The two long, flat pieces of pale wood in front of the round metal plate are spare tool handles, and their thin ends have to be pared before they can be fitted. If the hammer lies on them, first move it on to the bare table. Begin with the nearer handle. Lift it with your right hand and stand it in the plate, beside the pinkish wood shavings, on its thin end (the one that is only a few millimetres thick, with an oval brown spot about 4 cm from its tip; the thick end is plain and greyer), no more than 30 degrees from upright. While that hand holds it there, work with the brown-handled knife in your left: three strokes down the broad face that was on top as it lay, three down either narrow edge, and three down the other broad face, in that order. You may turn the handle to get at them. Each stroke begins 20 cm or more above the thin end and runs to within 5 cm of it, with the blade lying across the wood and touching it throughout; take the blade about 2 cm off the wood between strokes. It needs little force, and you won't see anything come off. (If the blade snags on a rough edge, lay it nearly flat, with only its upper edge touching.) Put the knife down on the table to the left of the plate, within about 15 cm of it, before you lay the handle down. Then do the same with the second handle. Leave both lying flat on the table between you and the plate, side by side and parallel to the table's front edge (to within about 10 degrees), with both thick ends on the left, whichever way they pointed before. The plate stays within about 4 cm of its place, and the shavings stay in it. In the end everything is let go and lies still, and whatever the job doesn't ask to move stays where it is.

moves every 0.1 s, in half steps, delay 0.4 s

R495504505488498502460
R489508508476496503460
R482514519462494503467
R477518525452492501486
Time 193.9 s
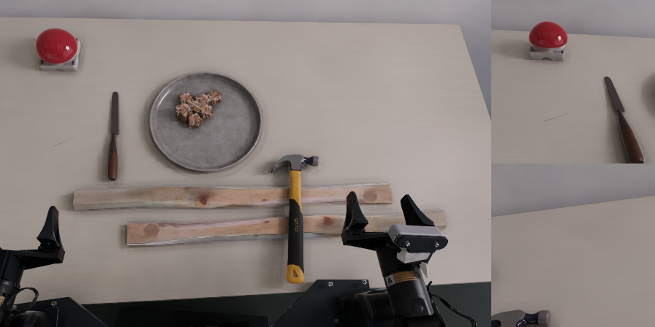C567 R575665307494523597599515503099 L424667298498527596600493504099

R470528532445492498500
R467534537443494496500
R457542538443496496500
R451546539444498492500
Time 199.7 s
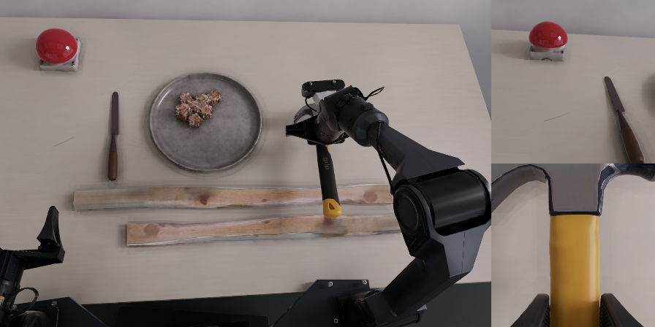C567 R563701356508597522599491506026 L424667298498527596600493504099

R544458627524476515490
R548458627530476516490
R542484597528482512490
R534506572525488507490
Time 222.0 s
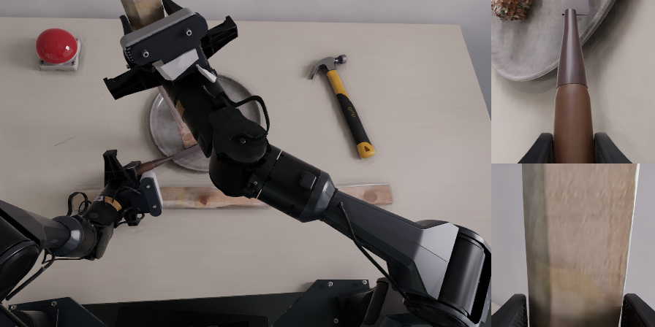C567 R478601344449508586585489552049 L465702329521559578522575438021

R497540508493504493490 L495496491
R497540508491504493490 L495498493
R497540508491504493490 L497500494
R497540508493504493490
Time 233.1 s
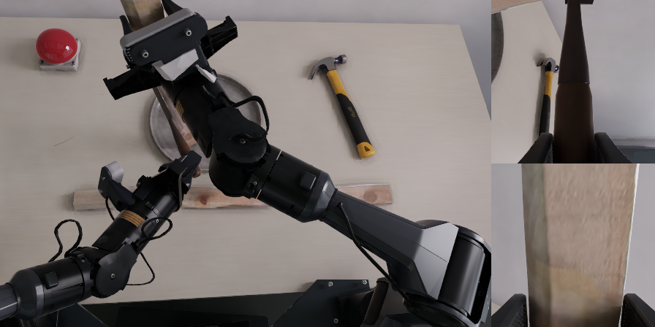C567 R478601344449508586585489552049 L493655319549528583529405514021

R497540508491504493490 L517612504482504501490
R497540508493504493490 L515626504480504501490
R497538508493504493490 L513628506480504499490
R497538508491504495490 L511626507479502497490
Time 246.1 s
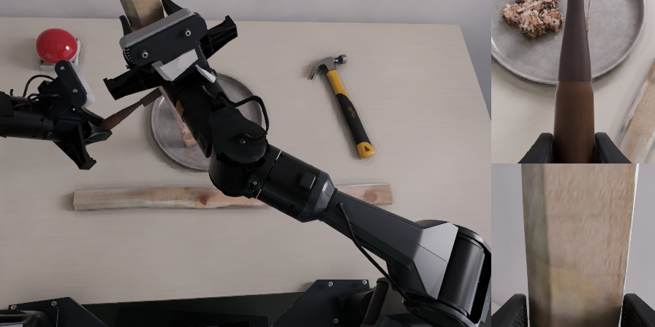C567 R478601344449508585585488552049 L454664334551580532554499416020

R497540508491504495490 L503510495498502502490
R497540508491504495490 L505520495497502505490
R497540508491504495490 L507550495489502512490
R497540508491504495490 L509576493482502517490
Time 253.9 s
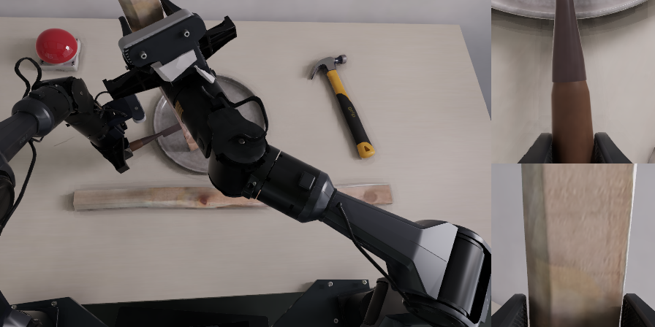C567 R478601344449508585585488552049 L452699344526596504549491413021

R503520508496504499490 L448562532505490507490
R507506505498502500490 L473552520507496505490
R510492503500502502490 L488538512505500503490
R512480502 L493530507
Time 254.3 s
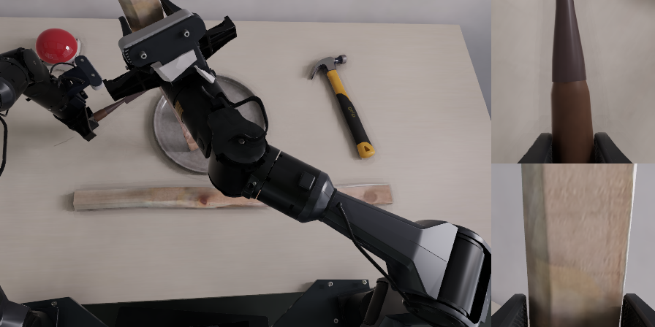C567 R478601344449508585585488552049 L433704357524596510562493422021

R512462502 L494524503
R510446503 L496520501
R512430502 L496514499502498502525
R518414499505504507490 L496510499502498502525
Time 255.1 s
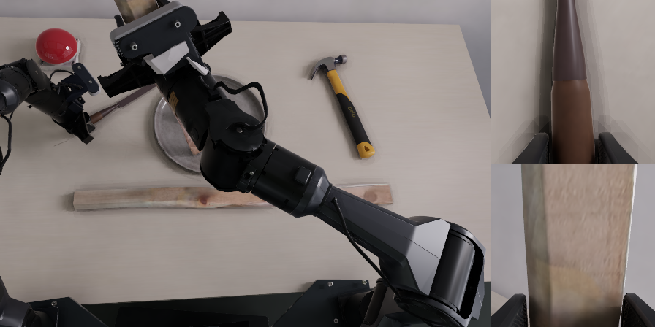C567 R477601345450515586585487551049 L430712360522597513562497422042

R521430491512500512490 L495510497
R521428491512500511490 L497510496
R519434491512500511490 L497508496
R519448493509500507490 L497508494
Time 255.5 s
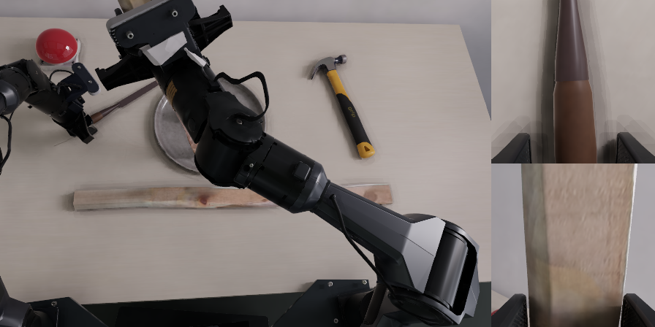C567 R477600346451515586585487551049 L430712360522597514562497422044

R514470496507500505490 L497508494
R504488499 L497508494
L497508494
R496506501 L497508494
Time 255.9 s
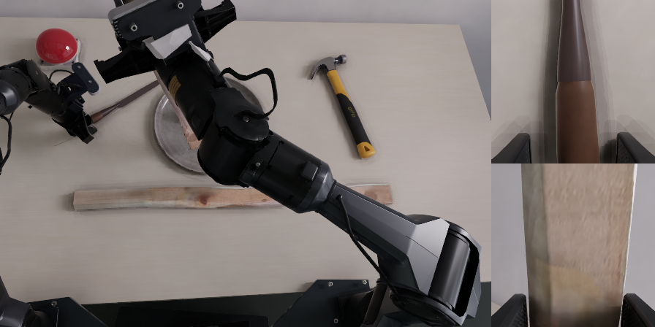C567 R478592345450510586586489550049 L430712361522597514562497422044

R496506501 L497508494
R496506501 L497508494
R496506501 L497508494
R496506499 L497508494
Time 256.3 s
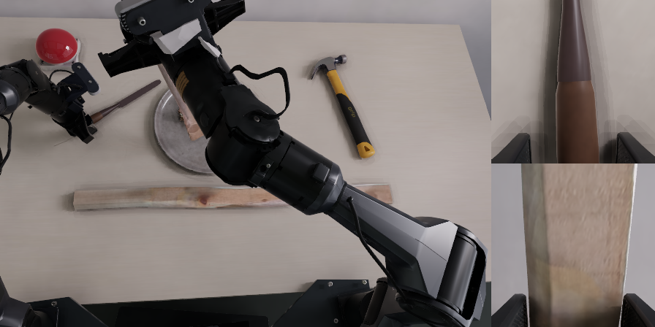C567 R480590345451508587586489550049 L430712361522597514562497422044

R496504499 L497508494
L497508494
L497508494
L497508494
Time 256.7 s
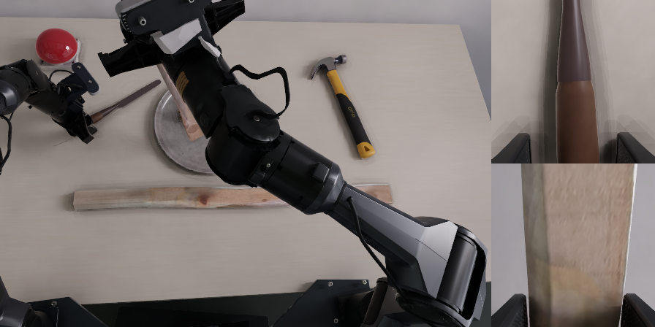C567 R480590345451508587586489550049 L430712361522597514562497422044

R501486492499498496490 L497488494
R504472483501500492490 L497468494
R515468460501498480490 L502450498503500494500
R526476440500496470490 L505430503508498487500
R533502433498494460490 L507436507515498480500
R537516432496492456490 L507452507519498475500
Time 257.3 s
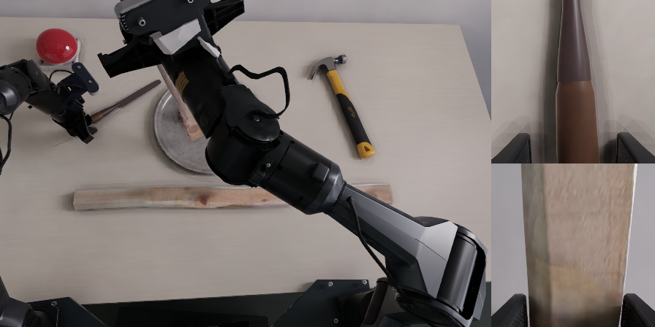C567 R480588344450508586585486551049 L430712360521597514562497422044

R534540443494492454490 L506468503518498473500
R529562449491490451490 L505474505521496475500
R522582458489488449490 L505466509523494477500
R519592463487488449490 L506458511525492478500
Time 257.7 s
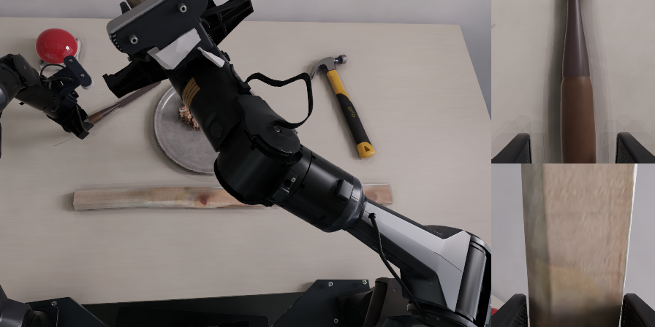C567 R483587335450516585580471553049 L430706360529594518563496423044

R518598467485488452490 L504454514524492483500
R516602470483488454490 L502454514522494485500
R516608471481488454490 L502462514515496490500
R515612474480488456490 L501470510511498494500
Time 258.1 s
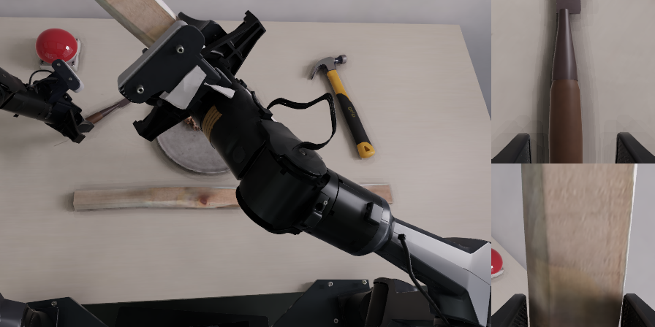C567 R488599327452536580563451560049 L431704360541587529565494425044

R515616474478488457490 L501476508508500497500
R515618476476488457490 L501478508506500497500
R517622477474488459490 L501478508
R517626479472490459490 L501478508
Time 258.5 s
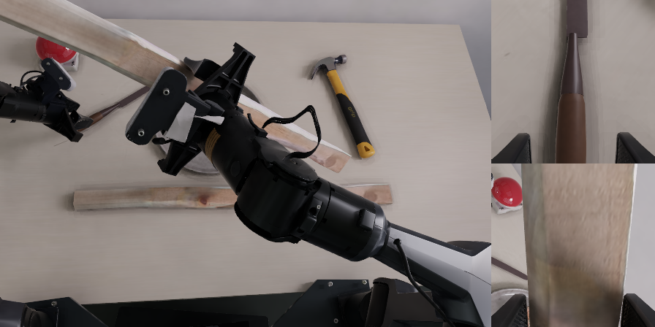C567 R490614324458552574548443567049 L431701361543583535567496426044

R517634477470490460490 L501480506
R519636475468492460490 L503484504
R520636473466492460490 L503490504
R524634470464494461490 L502494502
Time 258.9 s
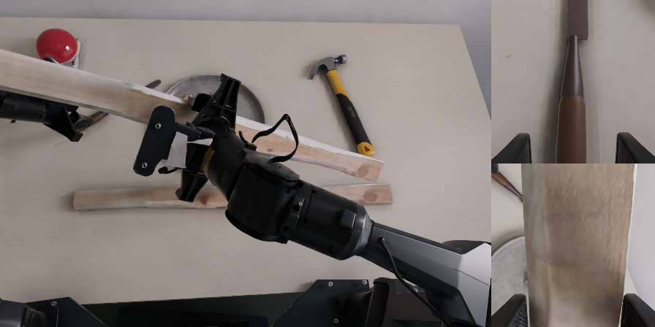C567 R492631320465568564530443577049 L431700361544583536567496426044

R526632466462494463490 L500496502
R527630462461494465490
R528630456459494465490
R530628451457496468490
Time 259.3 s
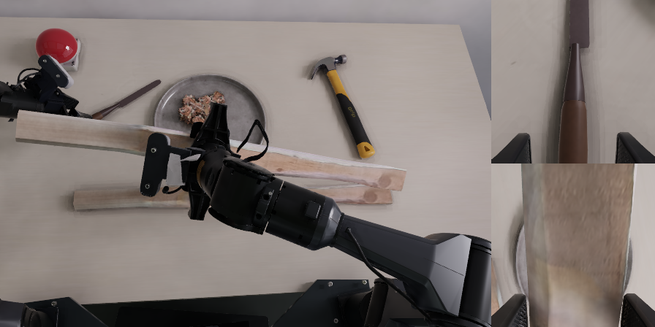C567 R495652317478583551514451586049 L431699361544582536567497426044

R531626445455496468490
R530624441453498470490
R530624437453498470490
R529622431454498472490
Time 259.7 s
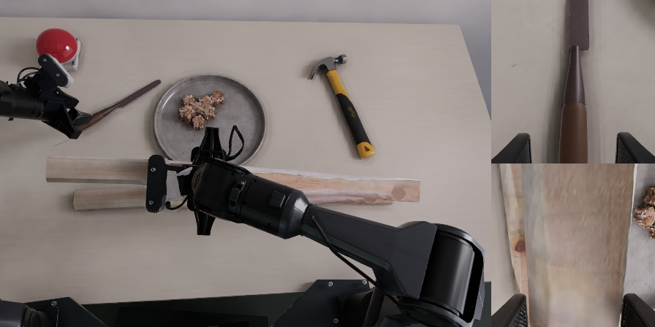C567 R498671312491594534504466594049 L431698362544582537567497426044

R526610438460498477490
R521598447465500483490
R513572464477502491490
R511554474485502494490
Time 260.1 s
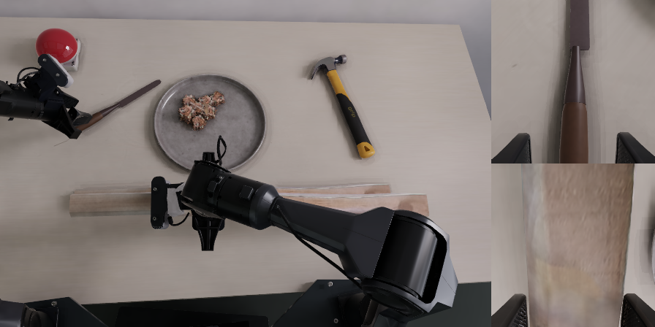C567 R501690304505599513498487599049 L431698362544582537567497426044

R510532482491502495490
R510518484491504495490
R512512482491504495490
R514510482491504495490
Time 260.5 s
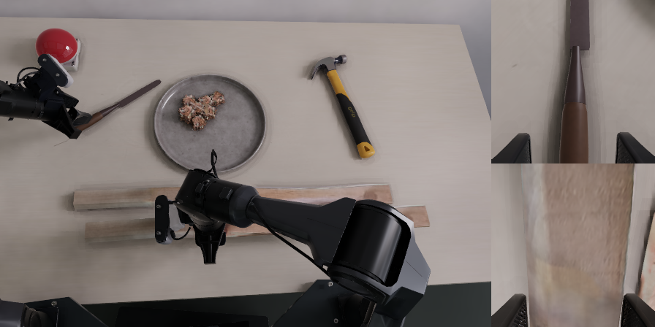C567 R503702300510599502496498600049 L431698362544582537567497426044

R514510482491504495490
R514510482491504495490
R512508486493502495490
R509506491495502497490
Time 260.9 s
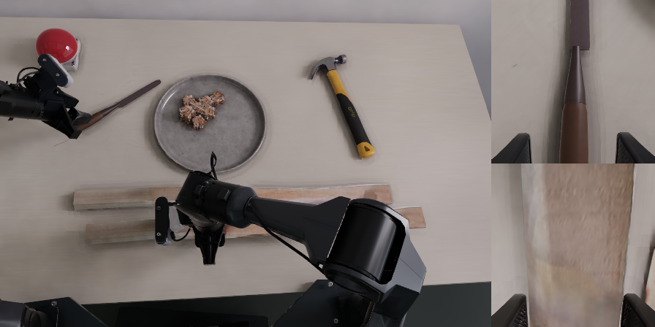C567 R502704300510599502496498600049 L431698362544582537567497426044

R505502495
R504500497
hold
hold
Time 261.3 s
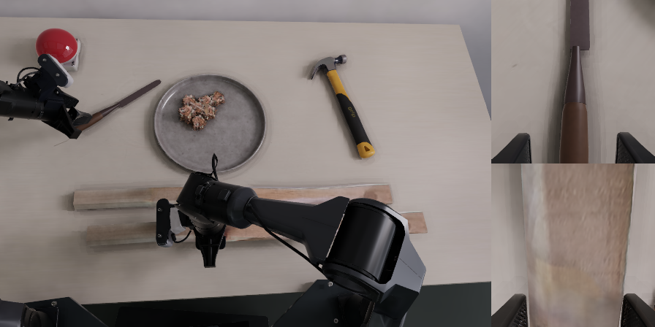C567 R503705298510599500497501600049 L431698362544582537567497426044

R504520499
R504540499
R502548500
R496546503
R492534503
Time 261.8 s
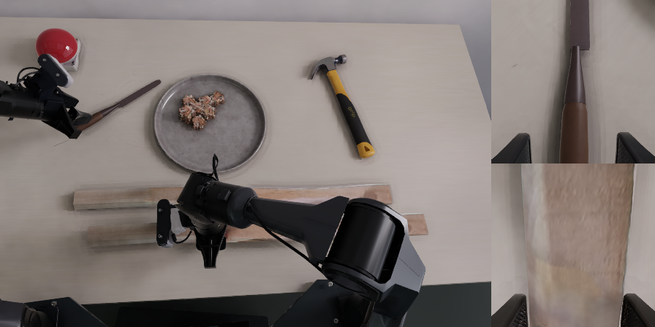C567 R503705298511599499498501600049 L431698362544582537567497426044

R498528502
R504520499500500498517
R504518499500500498518
R506516499499500496515
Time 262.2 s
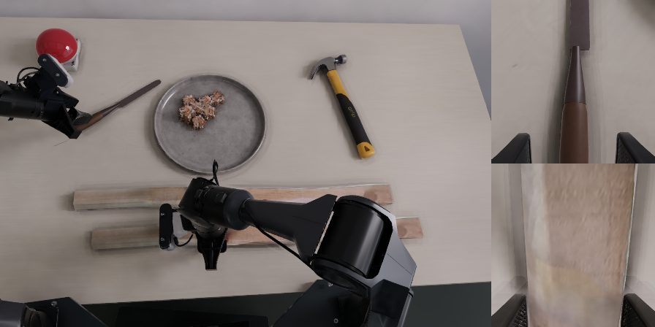C567 R503712298510599499497501600049 L431698362544582537567497426044

R504512499
R504510499
R502510500
R502510500
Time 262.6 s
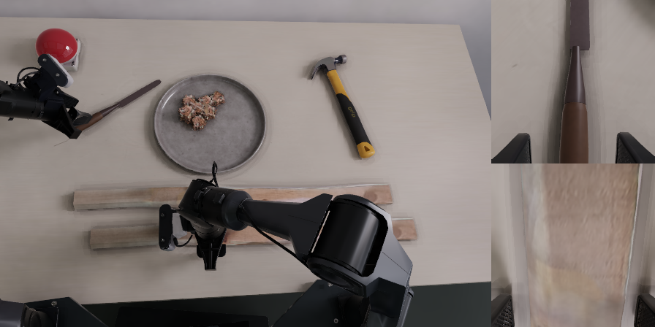C567 R503713298511599499497502600065 L431698362544582537567497426044

R502488500
R502464500
R494442503503500506500
R483424508508500515500
R484430543506500525500
R490442572498498531500
R500452599495498535500
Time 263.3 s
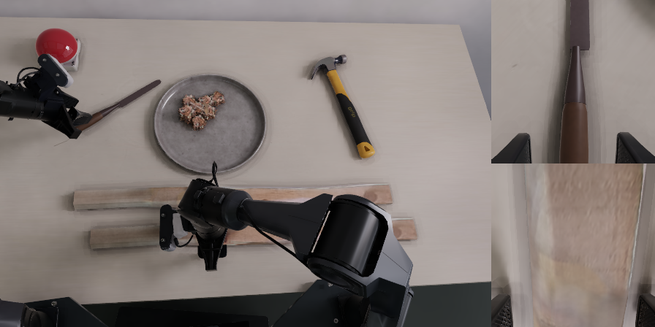C567 R504708298511599499497501600065 L431698362544582537567497426044

R501454609495498539500
R497468595499498536500
R493482578502498532500
R488490546503498522500
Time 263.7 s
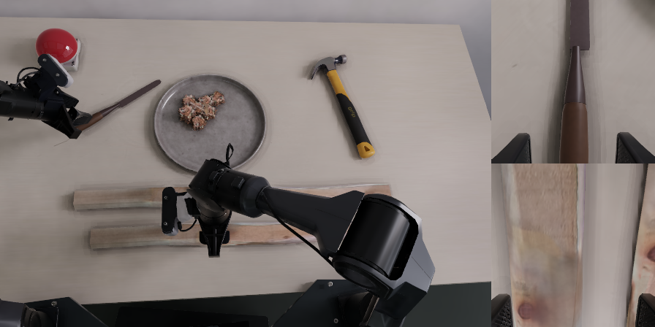C567 R504701307500600497498503600065 L431698362544582537567497426044

R487494524504498512500
R489494512503498506500
R489494508505498505500
R491494507503500506500
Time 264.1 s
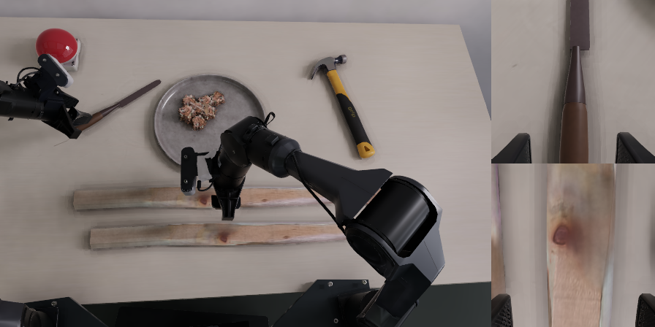C567 R505699319483598495498505600065 L431698362544582537567497426044

R491494507
R495496505
R497496505
R497496505
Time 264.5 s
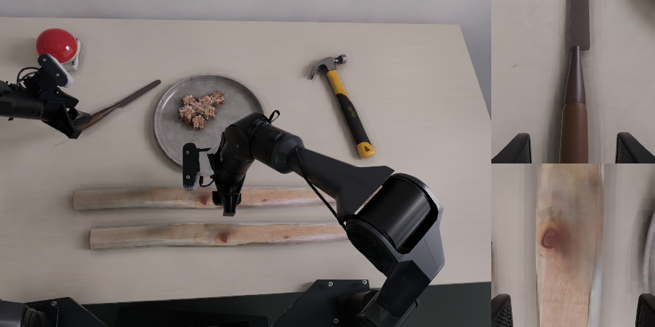C567 R504699320482598495497504600065 L431698362544582537567497426044

R498496502
hold
hold
hold
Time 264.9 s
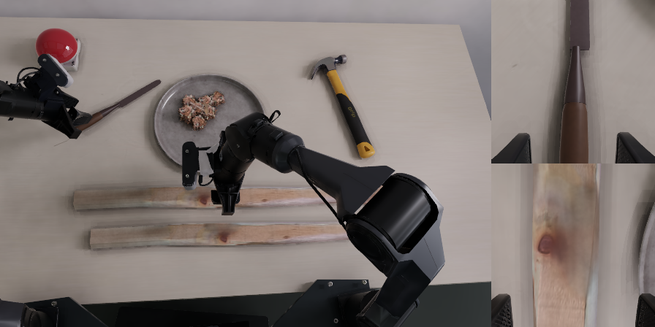C567 R504698320481598496497504600065 L431698362544582537567497426044

R465526493502498500500 L502526500500504500500
R430552488 L504552497500508500500
R423570484 L504572497500508500500
R437576483 L501584496498506500500
R466560489 L499572494
R485544494 L499558492
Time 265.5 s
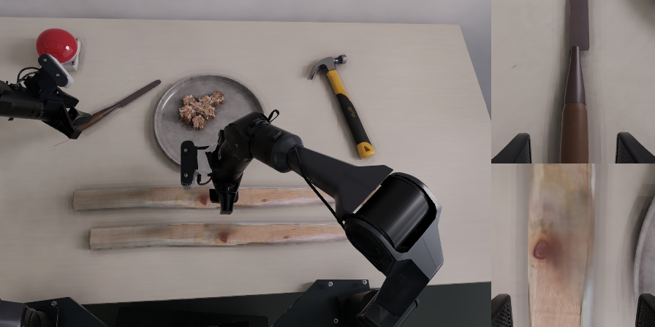C567 R499701321480598497496502600065 L432700362545581536565498424044

R494524497 L499538492
R497514494 L499526492
R501510494 L499522490
R501508494 L499520490
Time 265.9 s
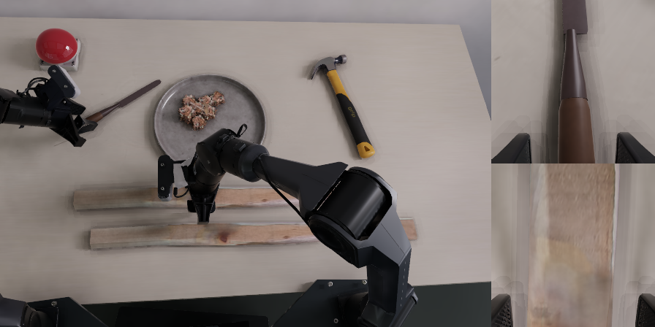C567 R492711319480598497495502600065 L432709362546581535562498422044

R501508492 L499520490
R501508492 L499520490
R501508494 L499518492
R501506494 L499512494
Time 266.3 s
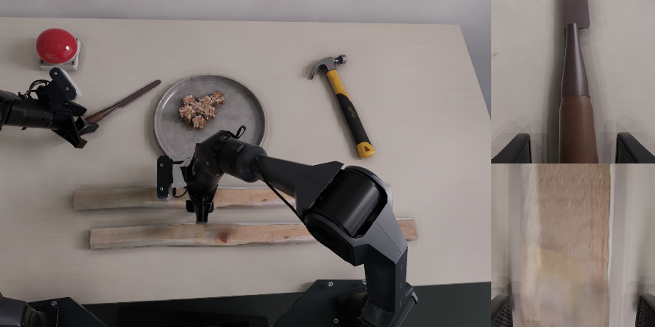C567 R491711319480598498496502600065 L432710362546581536562499422044

R501504496 L500504498
hold
hold
hold
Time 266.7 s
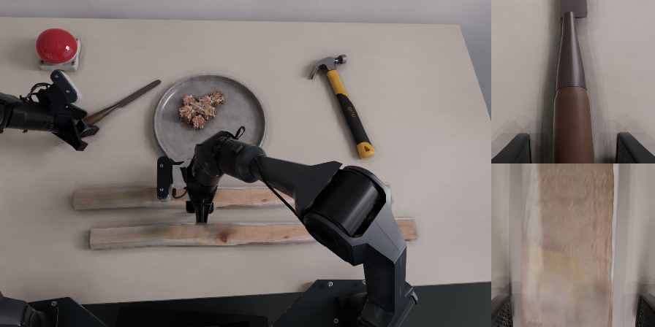C567 R491712319480598497496502600065 L432712361546582535563497422044

R502502500500498498460 L500502498500500500460
R502500500500498500460 L500502498500500500460
R502500500500498500460 L502502498500500500470
R502500500500498500460 L502502498500500500480
R502500500500500500460 L502502498500500500480
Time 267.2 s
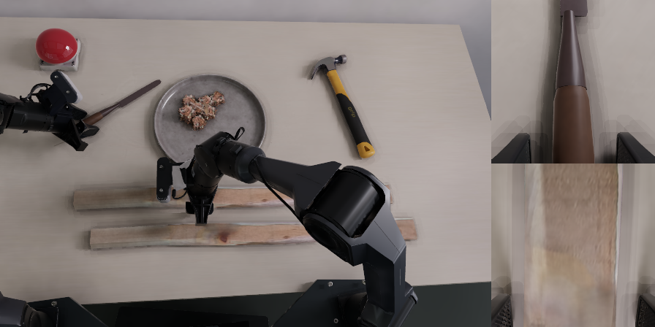C567 R491712319481598497496502600051 L432712361546582535563497423030

R502500500500500500460 L502502498500500500480
R500486500 L502486498
R502470500 L500472498
R497424506503498506490 L490460501500498502490
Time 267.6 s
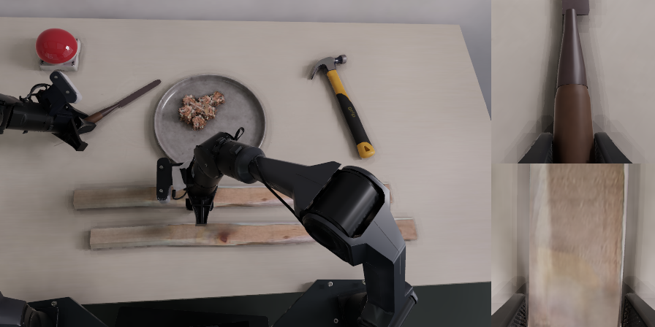C567 R491712318481598497496502600050 L432712361546581535564497423021

R492376517508498513490 L481448507502496502490
R488340530517500522490 L469450506504492501490
R487324540524502529490 L457454508506488503490
R492326542527504533490 L459458498507486507490
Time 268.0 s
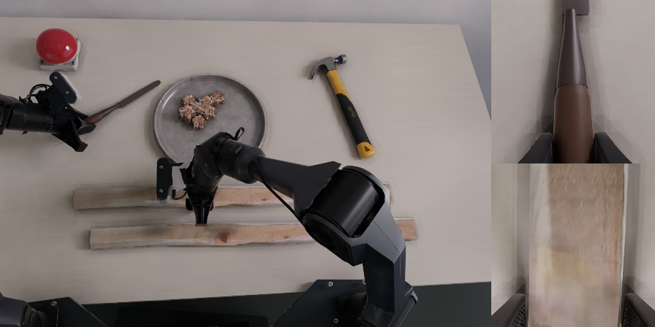C567 R492711318481598496496503600050 L431711360545582534564497423021

R497330537527504535490 L468464484507486509490
R500332530527504537490 L488464469510488513490
R497330525528506541490 L505460461512492514490
R494330517528506544490 L528452452515496518490
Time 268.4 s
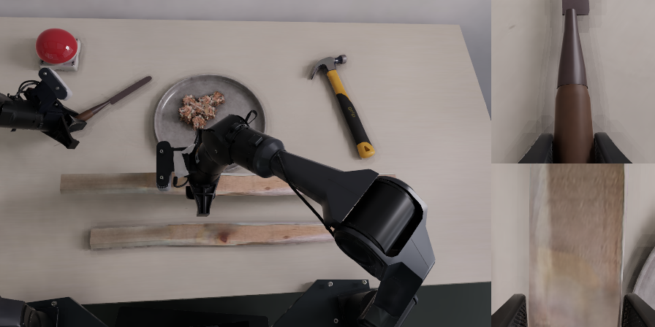C567 R491689321470595503496495600050 L426707360542583537568498427021

R494330515531506546490 L549446447519500518490
R490332516531506550490 L568446434521504519490
R490334514532508552490 L576446425523508519490
R489336512530508552490 L579448416527510520490
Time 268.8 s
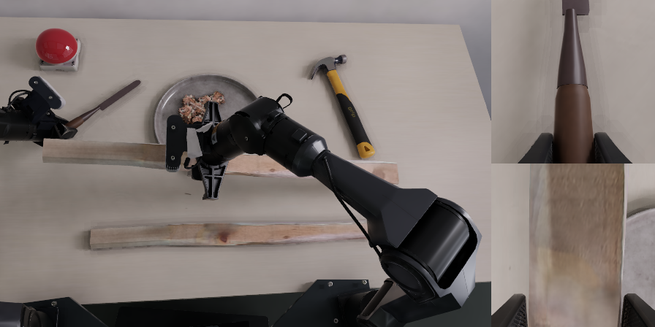C567 R492667324455588515500483599050 L425704351533585541572505431021

R489336510530508552490 L579452412529512520490
R491338507530508554490 L576460407527516516490
R491334507530510556490 L573466401526518515490
R491334509530512558490 L549462418530512516490
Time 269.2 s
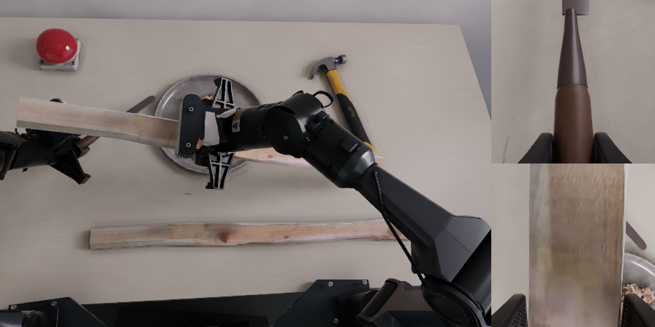C567 R490646325437573527507471595050 L437698337526584547567519428021

R493336511528512559490 L526460438539506521490
R498338512526514559490 L527460450538510513490
R502340514524516559490 L539460450533514503490
R505344520522520559490 L547458457532518498490
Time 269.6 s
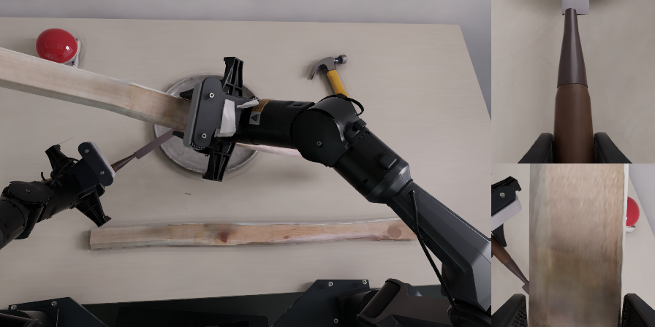C567 R488627325423552536518463591050 L450694318523581555555535425021

R509346523520524560490 L542456466530516498490
R510358527518526556490 L535452479532510498490
R514366530514528555490 L533446487532506496490
R520372542514534557490 L532440496530504496490
